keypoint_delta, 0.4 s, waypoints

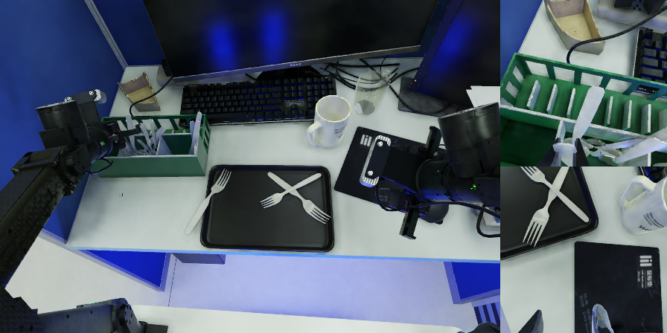R 191 512 250, -35 83 43, 38 -29 88, 30. L -354 558 423, -6 65 76, 98 -8 15, 9. Camera 723, -8 87 49, 100 9 0

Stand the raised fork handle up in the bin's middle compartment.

R536507485468480506487503489 L500504502493495502507494505
